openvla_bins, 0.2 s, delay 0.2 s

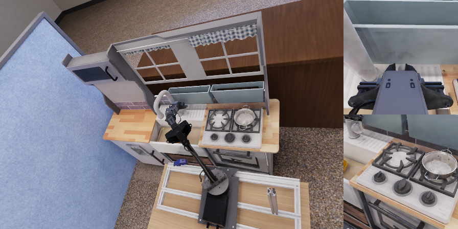R 57 -57 1183, 44 -37 82, 88 -1 -48, 16. Camera 966, -41 -52 -75

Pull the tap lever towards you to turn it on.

126 129 129 128 126 129 22
